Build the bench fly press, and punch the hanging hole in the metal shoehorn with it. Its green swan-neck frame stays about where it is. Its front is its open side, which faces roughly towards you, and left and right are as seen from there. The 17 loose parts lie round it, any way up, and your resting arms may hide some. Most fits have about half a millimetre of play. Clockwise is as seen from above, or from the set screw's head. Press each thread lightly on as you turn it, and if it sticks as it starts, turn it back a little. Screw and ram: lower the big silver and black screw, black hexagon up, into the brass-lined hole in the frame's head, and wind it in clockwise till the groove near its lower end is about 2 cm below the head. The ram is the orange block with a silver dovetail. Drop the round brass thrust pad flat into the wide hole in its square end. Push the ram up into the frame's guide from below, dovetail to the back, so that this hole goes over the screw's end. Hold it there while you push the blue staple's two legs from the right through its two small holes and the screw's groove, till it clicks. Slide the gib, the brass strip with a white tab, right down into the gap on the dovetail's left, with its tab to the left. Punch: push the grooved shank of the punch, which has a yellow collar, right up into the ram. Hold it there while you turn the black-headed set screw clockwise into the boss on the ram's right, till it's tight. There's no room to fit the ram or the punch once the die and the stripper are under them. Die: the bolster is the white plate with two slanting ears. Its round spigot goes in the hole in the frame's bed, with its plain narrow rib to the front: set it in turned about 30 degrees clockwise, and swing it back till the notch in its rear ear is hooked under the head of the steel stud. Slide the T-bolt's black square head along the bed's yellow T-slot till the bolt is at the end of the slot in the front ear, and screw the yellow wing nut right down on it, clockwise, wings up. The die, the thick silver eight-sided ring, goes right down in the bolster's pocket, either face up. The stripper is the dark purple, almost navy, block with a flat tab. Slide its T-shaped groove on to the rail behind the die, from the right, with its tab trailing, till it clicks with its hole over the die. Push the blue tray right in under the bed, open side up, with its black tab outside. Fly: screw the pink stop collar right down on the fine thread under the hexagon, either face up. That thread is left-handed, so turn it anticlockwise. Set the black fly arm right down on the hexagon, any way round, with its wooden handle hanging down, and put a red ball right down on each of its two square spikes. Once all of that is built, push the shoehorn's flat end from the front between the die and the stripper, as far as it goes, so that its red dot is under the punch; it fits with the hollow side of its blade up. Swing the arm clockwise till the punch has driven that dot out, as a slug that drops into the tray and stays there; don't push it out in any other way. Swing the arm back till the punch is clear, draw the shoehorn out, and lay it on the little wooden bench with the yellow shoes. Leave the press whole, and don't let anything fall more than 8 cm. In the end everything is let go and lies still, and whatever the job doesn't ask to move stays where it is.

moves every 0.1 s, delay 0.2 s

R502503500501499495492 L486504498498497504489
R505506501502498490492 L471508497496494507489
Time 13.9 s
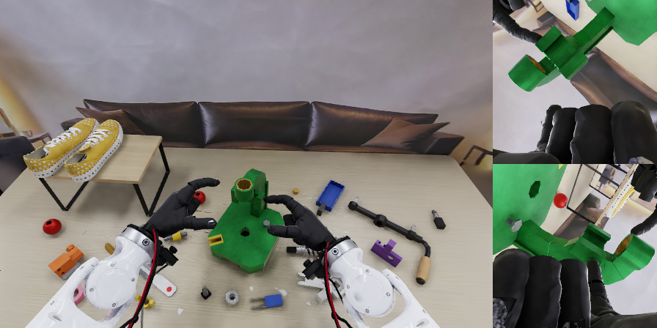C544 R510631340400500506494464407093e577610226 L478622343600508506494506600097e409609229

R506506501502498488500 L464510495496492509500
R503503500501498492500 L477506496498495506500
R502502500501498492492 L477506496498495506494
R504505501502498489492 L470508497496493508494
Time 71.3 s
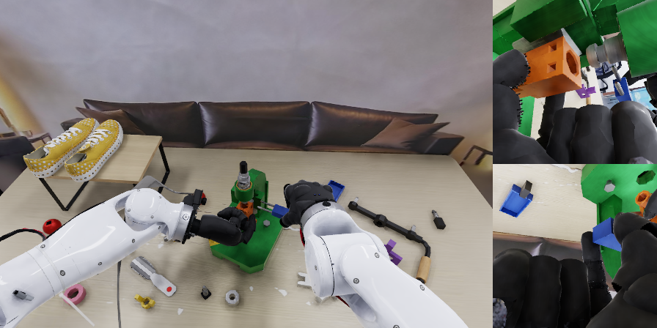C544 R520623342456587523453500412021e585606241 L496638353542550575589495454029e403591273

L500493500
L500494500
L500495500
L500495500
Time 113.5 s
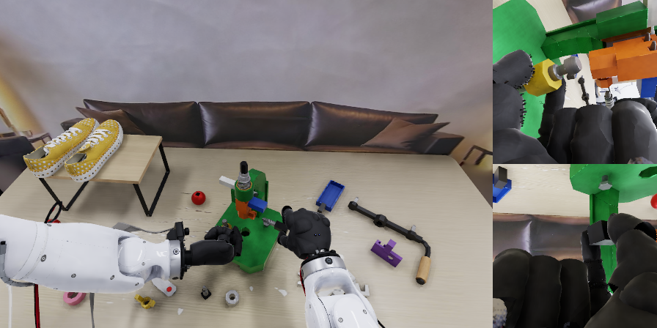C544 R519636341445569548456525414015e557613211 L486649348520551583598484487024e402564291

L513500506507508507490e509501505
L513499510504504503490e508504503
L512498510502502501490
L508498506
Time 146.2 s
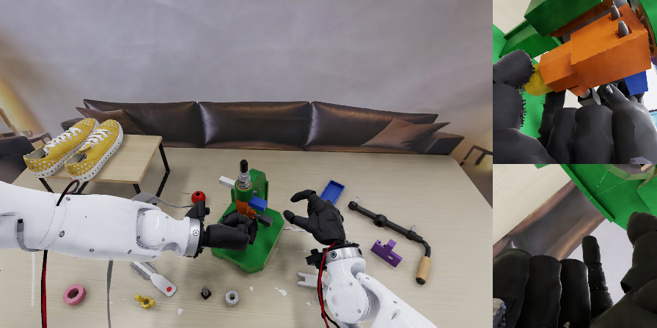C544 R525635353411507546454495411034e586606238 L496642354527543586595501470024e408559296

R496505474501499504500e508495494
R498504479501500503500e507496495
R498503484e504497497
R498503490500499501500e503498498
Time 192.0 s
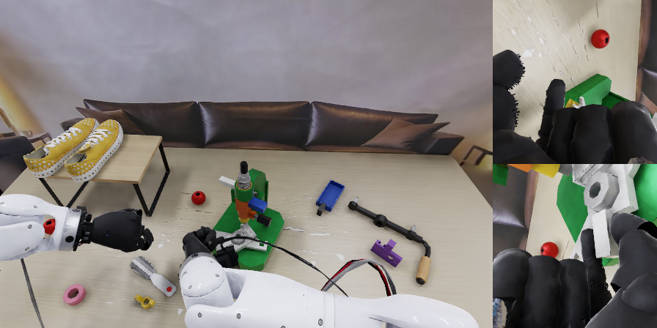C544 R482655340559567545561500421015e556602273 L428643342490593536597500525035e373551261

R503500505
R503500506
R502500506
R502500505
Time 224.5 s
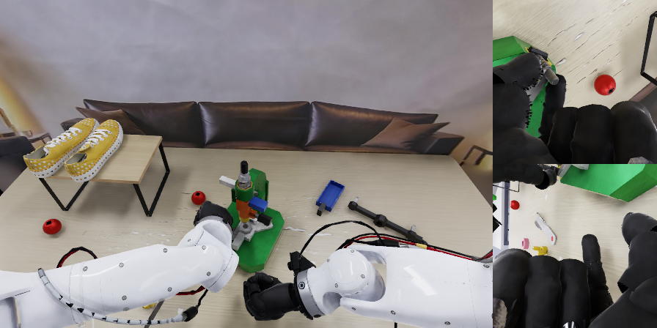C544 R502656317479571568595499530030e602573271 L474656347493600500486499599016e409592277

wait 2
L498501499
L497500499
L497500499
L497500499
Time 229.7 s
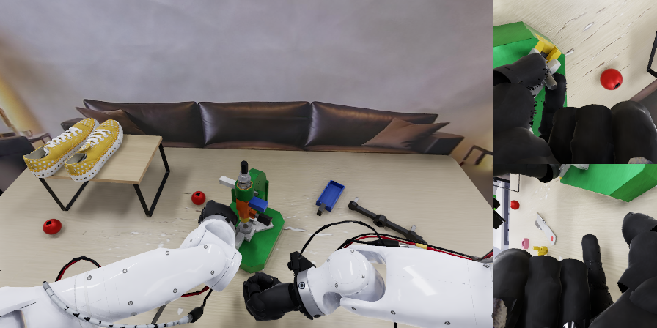C544 R502656317479571568595499530030e602573271 L478656348498600501486498599010e412597273

hold
L502500500
hold
hold
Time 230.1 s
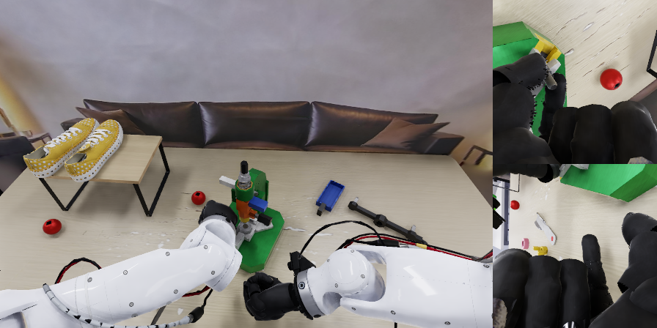C544 R502656317479571568595499530030e602573271 L478656348498600501486498599010e412597273

hold
L502500500
L503500500
L504499500
L504499500
L504499500
L504499500
L504499500
L504499500
L504499500
L504499500
L504499500
L504499500
R515497503498505501500 L503499500500501499514
R529495507495511502500 L502499500
R531495508495511501500 L501499500500500499496
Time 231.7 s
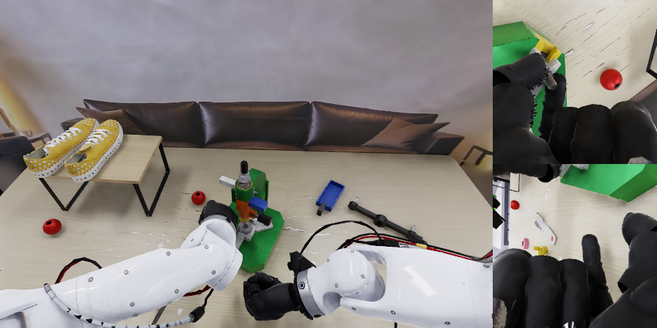C544 R503656317480571567596500529030e603572270 L478656349498600501486499599010e412597273

R530494507495510501500 L498499499
R533493507494512502500 L496498499500500499507
R531495508495511501500 L496497500501500499511
R530495507495511501500 L495493499501500498509
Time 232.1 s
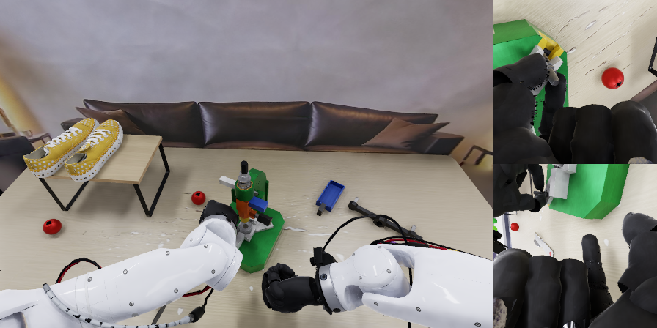C544 R516654320489576564599504513030e608568264 L479656348499600501487499599009e412597273

R532494507495512502500 L494490499501500496507
R530495507495510501500 L493490499502499496500
R530494507495510501505 L491487498502501496505
R533493509495512501505 L490484496502503495500
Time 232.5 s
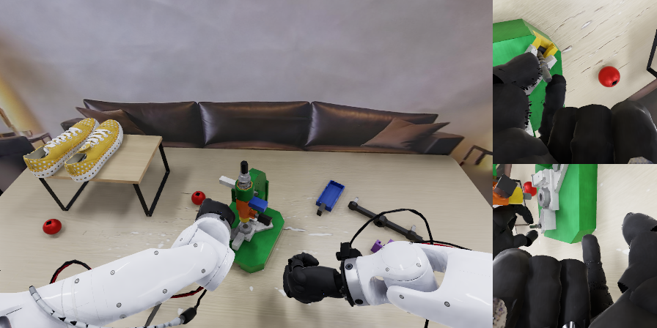C544 R528652323497581559600506496030e612564258 L477653348504600503487498599018e408596271

R531494508495511501500 L488484497502502495500
R530494508495510501500 L489490494501507498506
R534494509495512501500 L489494493501512501505
R533494509496511501500 L489496493501511501500
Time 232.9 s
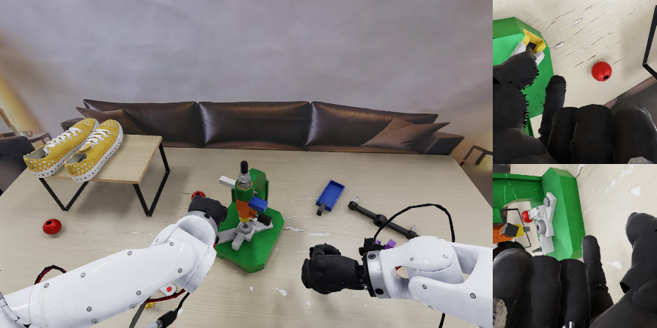C544 R539650325503585553598507482033e615561253 L474647347510599505489496599021e402595268

R532494508495511501500 L489496493500512501507
R535494509494512501500 L488496492500514501507
R532494509496511501500 L488496495501511501500e483490488
R532494509496511501500 L489497494501511501506e484490488
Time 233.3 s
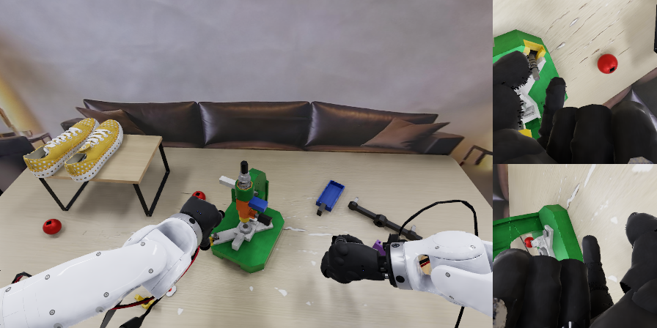C544 R553647328510589544593507464033e617557248 L471645343511599503511496599029e392590263

R534493509495512501500 L489497492501513501505
R532493509495511501500 L488498494501512502500
R532493509495511501500 L488498494501512502506
R535493510495512501500 L489497493501513501506
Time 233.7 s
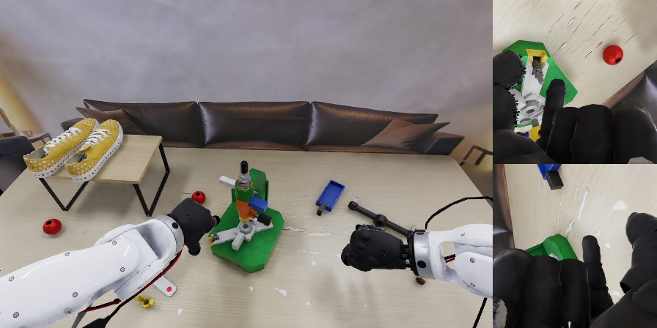C544 R564646331514592536587506451033e619555245 L468644340510599502527495596034e386585259

R533494509496510500500 L489498494500511501500
R532494509496510501500 L489498495500512502506
R534493509495512502500 L488498495501513502506
R533493509495511501500 L487500496501511501500
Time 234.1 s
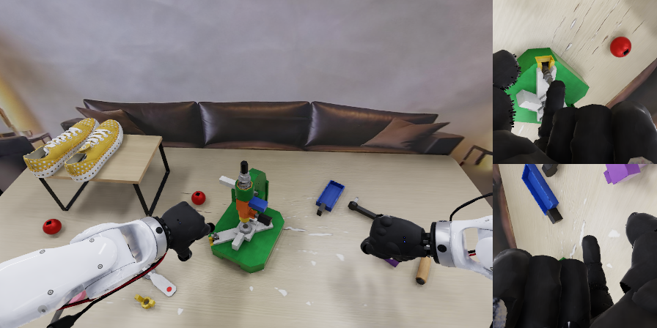C544 R577643334517595526578503438033e619553243 L464643337510600501544495590038e381579256

R518496506498506500500 L486501493501513502506
R506498503 L485501491501517502506
L483501491501518502507
L482502492501518502506
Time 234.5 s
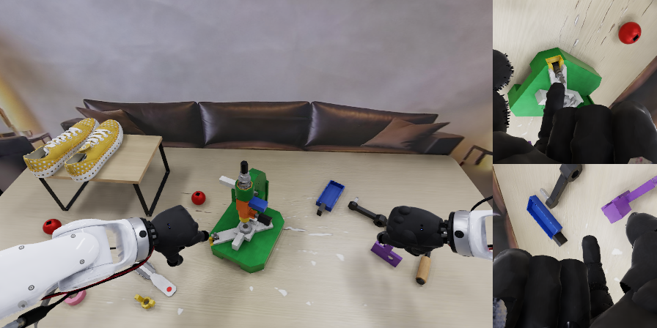C544 R587642336518597518569500428033e619552242 L461642333509600500561494579045e377574254

L482502492501518502508
L482503492501518503506
L483504492501518503507
L484504492501518502505
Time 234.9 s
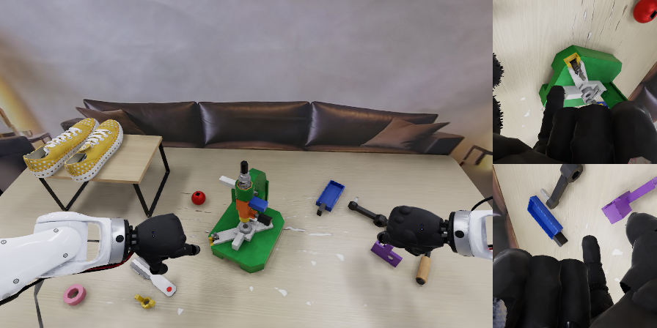C544 R587641336518597518569500428033e619552242 L456642329508600499581494558054e374569253

L484504492500517502505
L484505492500517502500
L485506493501518501500
L486506492501518501500
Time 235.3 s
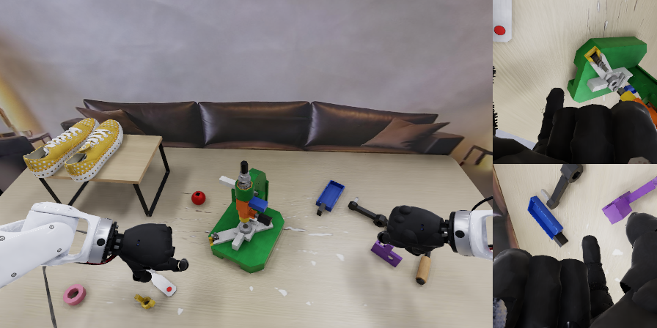C544 R587641336518597518569500428033e619552242 L451644324505600499594496533061e374567254

L486507492501518502505
L487507492501518502505
L489506493500517501500
L490506495500514501500
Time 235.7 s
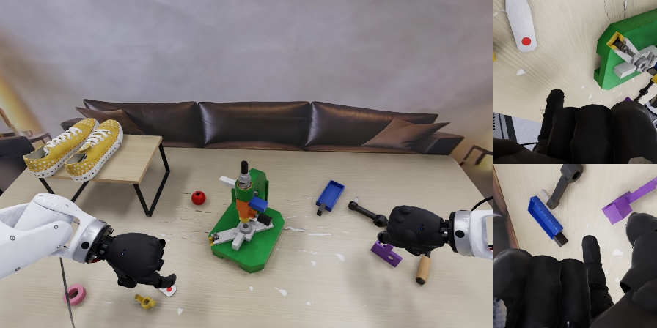C544 R588641336518597518569500428033e619552242 L444646319502600499600498502065e375567258

L492505496501511501500
L495503498501506501500
L496503499500505501500
L495503498500506500500
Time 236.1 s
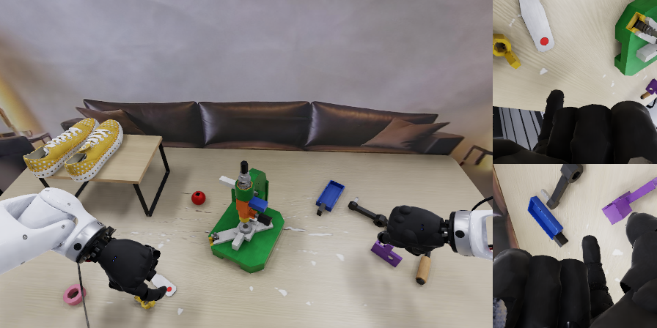C544 R588641336518597518569500428033e619552242 L441648316501600499598499483066e377567262

L495504497501507500500
L494504497501507501500
L495504497500508501500
L496502499500505501500
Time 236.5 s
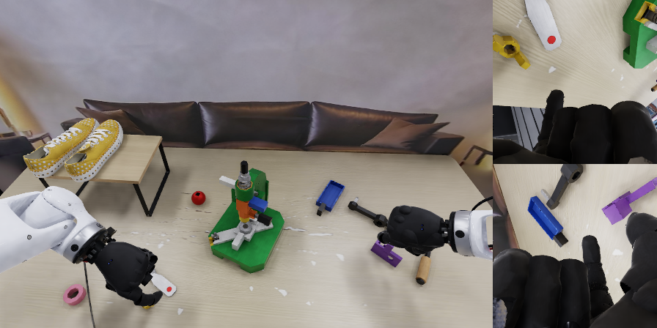C544 R588641336518597518569500428033e619552242 L439649314501600500596499473066e378568263

L498501501
hold
hold
hold
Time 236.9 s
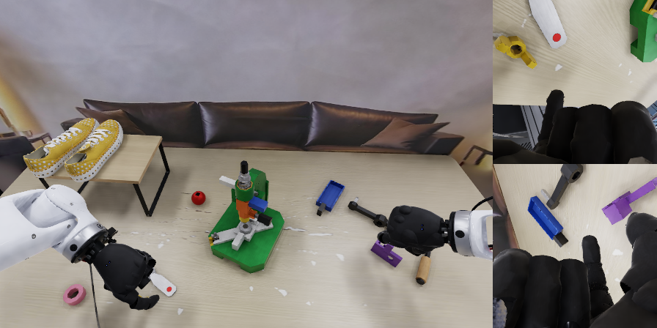C544 R588641336518597518569500428033e619552242 L438650314500600500595500468066e379568265

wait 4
R500510502 L501511500501499500500
R500519504 L501520500
R500523503499499499500 L500522498
R501515501 L500513499
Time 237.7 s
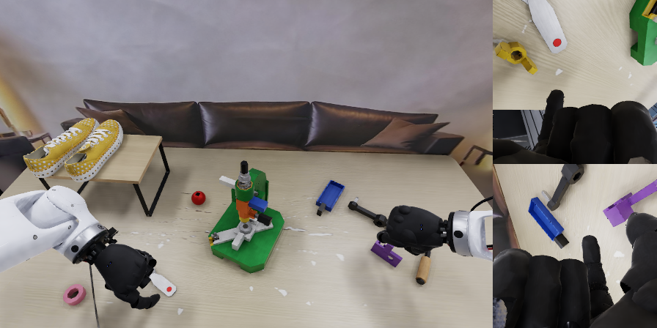C544 R588643338518597519569501427033e619553243 L438653314500600501595500468066e379568265

R500511500499500500496 L500511499500499500494
R500511501 L500511499500499500494
R500513500 L500512498e503500505
R500510500 L500509499e503498506
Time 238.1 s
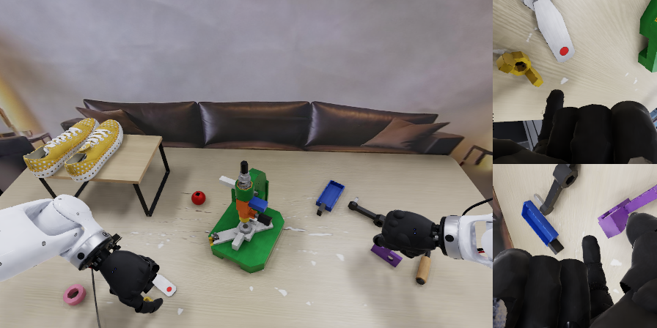C544 R588649339519597518569500427033e618556246 L438658314500600501595500469064e381571266

R500509499 L499508500
R500509500 L499507500
R500510499 L500508500
R500509499 L500508499
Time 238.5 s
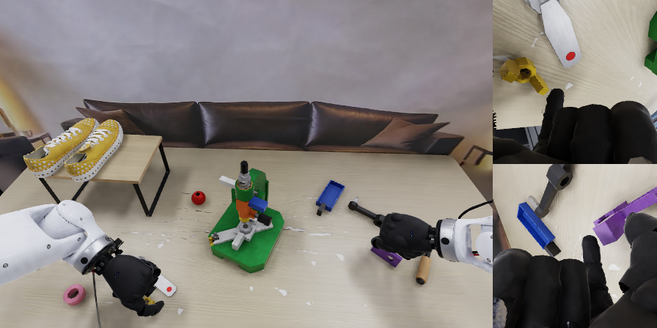C544 R588652339519597518569500427032e617557248 L438662314500600501595500469063e382571268

R500506499 L500505499
R500503499 L499503499
R500502499499499499469 L500501499500500500460
R500502499499499499469 L500501498500500500460
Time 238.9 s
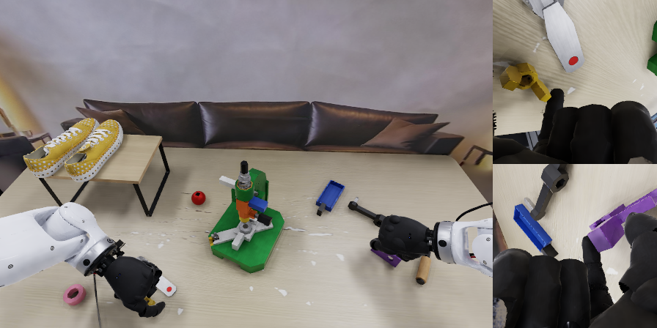C544 R588654339519597518569500427032e617559249 L438664314500600501595500469063e383572268

R499501499500500500490 L500501499500500500460
R499501499500500500490 L500501499500500500460
R499502499500499500490 L500501499500500500460
hold
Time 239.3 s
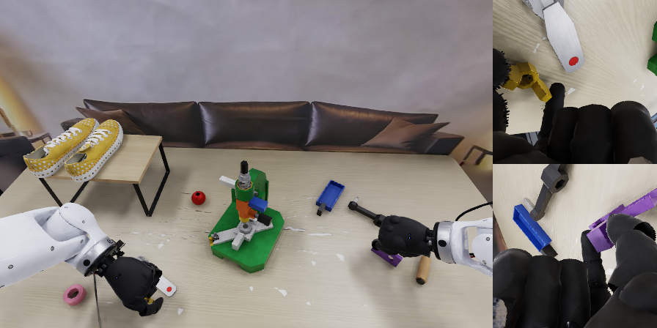C544 R588654339519597518569500427014e617559249 L438664314500600501595500469047e383572268

hold
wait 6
R500487499 L500486499
R499473499499501500490 L500472499499499500490
R492471503500505507490 L503470506500491500490
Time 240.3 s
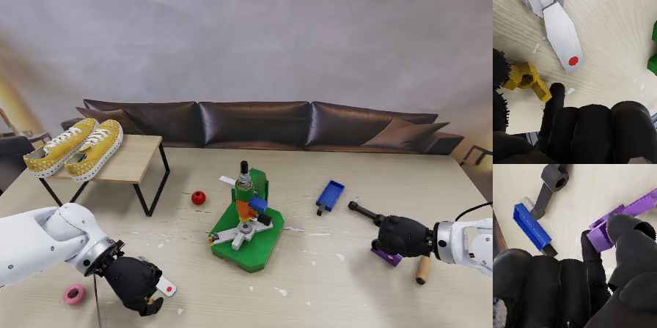C544 R588654339519597518569500428015e617559249 L438664314500600501595500469047e383572268

R483478504500507513490 L507476510501485500490
R480492502498508515490 L508485509501483500490
R479499501498509516490 L509491508501482500490
R478502501498509516490 L509495507500482500490
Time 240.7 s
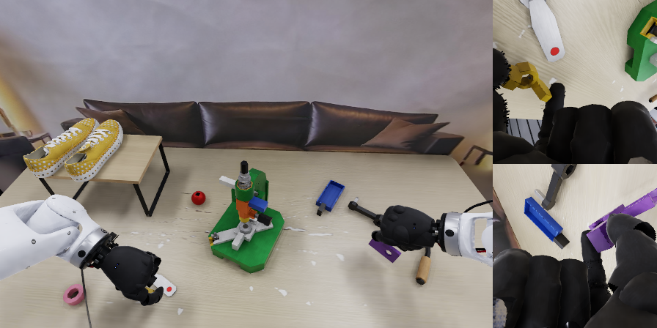C544 R584646339508599514563506423015e618556246 L440654316500600500599501484047e378568263

R479502501498509516490 L509495507500482500490
R479502502498509516490 L509495508500482500490
R479503501498509516490 L509495507500482500490
R479503501498510516490 L509495507500482500490
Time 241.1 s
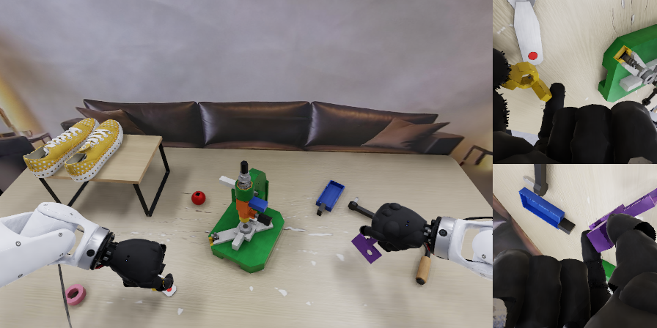C544 R576646339489599512551516416015e618558247 L444652320499600501600501509047e376567259

R479503501498510516490 L509494507500482500490
R478502501498509516490 L510494508500482499490
R478502501498509516490 L510494508500482499490
R479502501498509516490 L510495508500482500490
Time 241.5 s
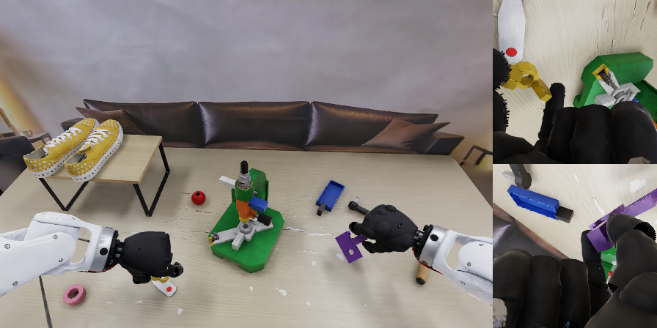C544 R566647340465593512531524408015e616562248 L448650324499600500592501539047e374567255

R478502500498509516490 L510494508501482500490
R478502501498509516490 L511494507501482500490
R478503501497509516490 L513494507500483500490
R478503501498509516490 L513494507500483499490
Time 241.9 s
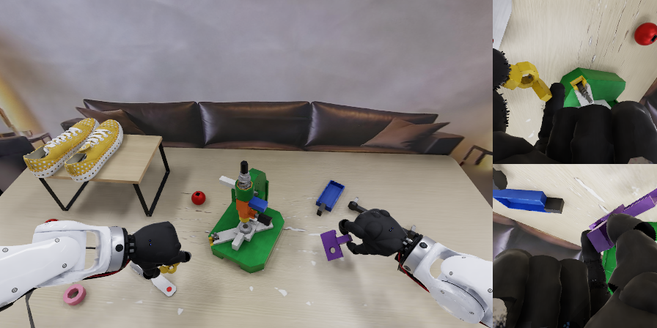C544 R558648341446583516512526404015e614567250 L451648328498600501577501563047e374568253

R479502501498509516490 L513494508500482499490
R478502500498509516490 L513494508500482499490
R478502501498510516490 L514493508500483499490
R478503501498510516490 L513494508500483499490
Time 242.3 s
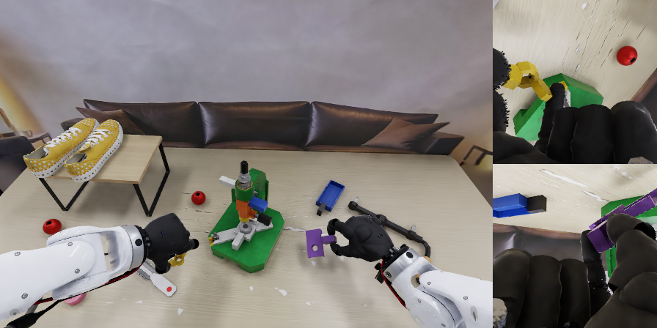C544 R550649341432571521495524403015e612573251 L454647332498600500560501580047e375571254

R478502501498509516490 L514494509500482499490
R478502501498509516490 L514494509500482499490
R479502502498510516490 L514493509501482499490
R479502501498510517490 L513494509501482499490
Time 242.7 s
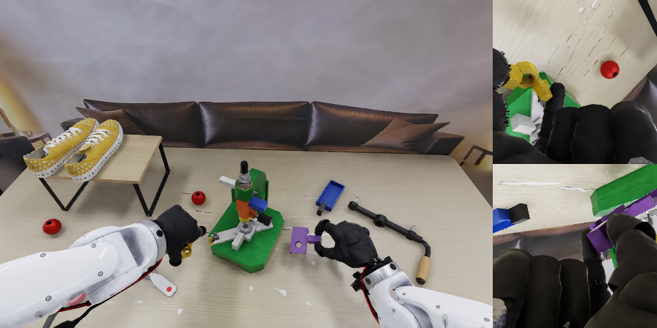C544 R540650341420552530475517405015e606582251 L458645336498600499533501595047e381578259

R479502501498509517490 L514494509500482499490
R478502502498508515490 L513494511500482499490
R478502504498508514490 L513494511501482499490e528519514
R482500506499505508490 L512495510500482500490e530518514
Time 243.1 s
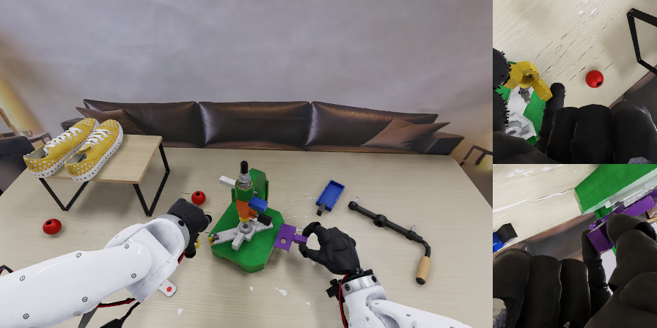C544 R531652342415534540459506409015e600591251 L462643339498600499505501600046e390586264

R486499506500502503490 L512495510500482499490
R495498506 L512494511500482499490
R499498504 L512495511500482500490
R502498503 L508497507500490500490
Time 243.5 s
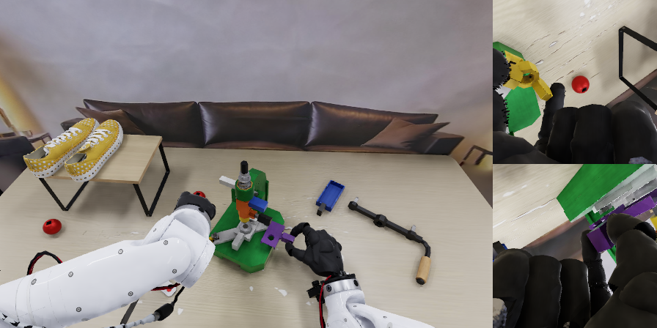C544 R524652343414526544454500411015e594596252 L466641343498600499478500598046e401592270

R502498503 L508500505500496499490e515509500
R502498503 L506502504500496500490e515511497
R501498503 L508504502500496499490
R501497502 L504503502
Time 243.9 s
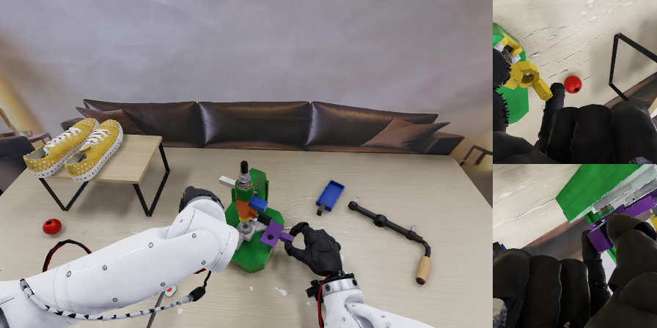C544 R524652343414526545454500411015e594596252 L470640346498600500465500594046e410595274

R501497502 L503503502
R501497502 L505503503e511509495
R501498502 L506504503e513510494
R502498502 L504504500
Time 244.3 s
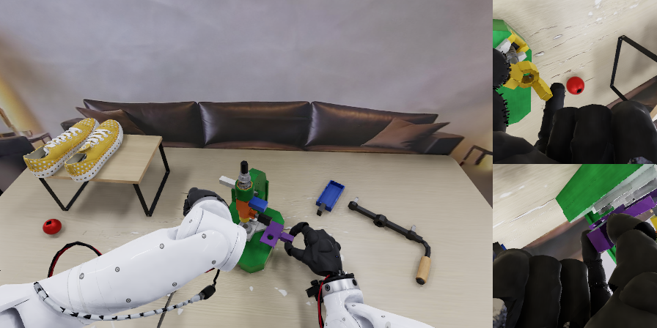C544 R524652343414526545454500411015e594596252 L472642347499600500463499593046e413597274

R501498502
R501498502
R501498502
R501499502
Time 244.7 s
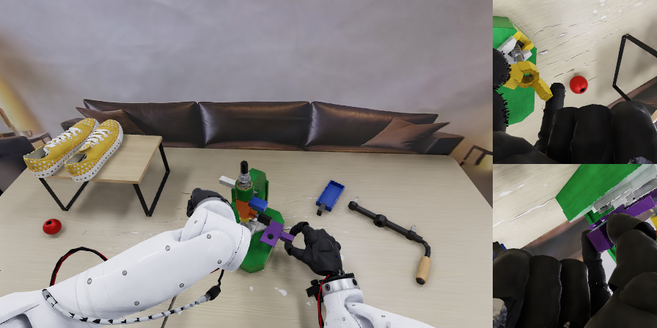C544 R524652343414526545454500411015e594596252 L473643347499600500462500593046e416599272

R501499502
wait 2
L500503500
L500506500501500498490
L501506499
L499505499
L498503500e504507492
L499504500e505508491
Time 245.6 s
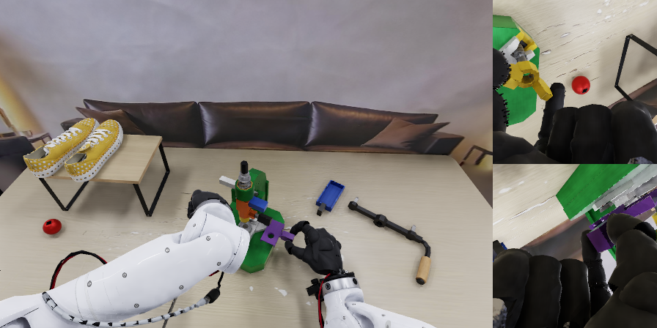C544 R524652344414526545453500411015e594596252 L474644347501600501463500593046e416600271

L500505498
L500505499
L500505500
L500506500
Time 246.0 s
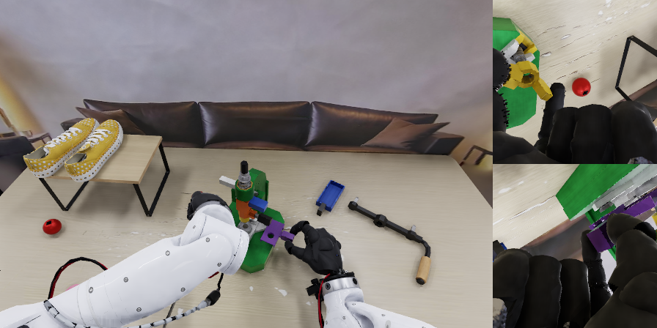C544 R524652344414526545453500411015e594596252 L473646347501600501462500593046e417602269

L500507499
L500507499e504506493
L501507499e505506492
L500507499
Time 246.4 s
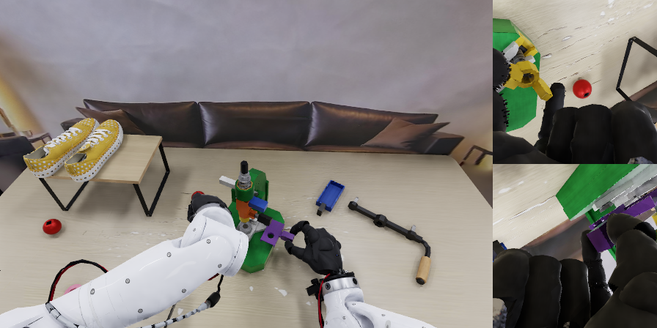C544 R524652344414526545453500411015e594596252 L473648348501600501462499593046e417603268

L500505499
L500504500
L500504500
L500504499
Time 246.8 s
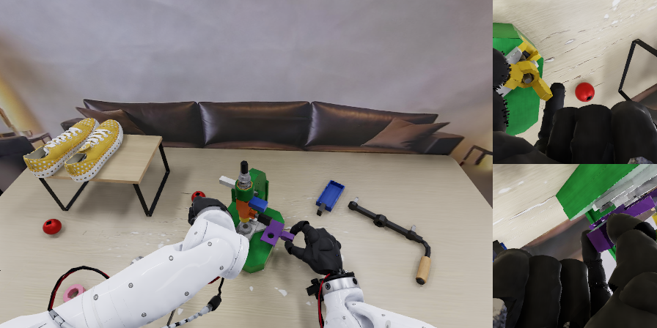C544 R524652344414526545453500411014e594596252 L473650347501600501462500593046e419604266

L500500500
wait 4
L500500501500506500490
L500501501500513500490
L499500501501515500490
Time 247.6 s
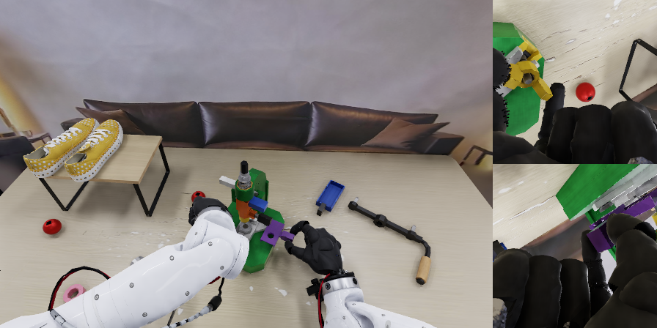C544 R524652344414526545453500411014e594596252 L474650348501600501464500593046e418604266

L498499501501515500490
L499498501500515500490
L499499501500515500490
L499500502501515500490
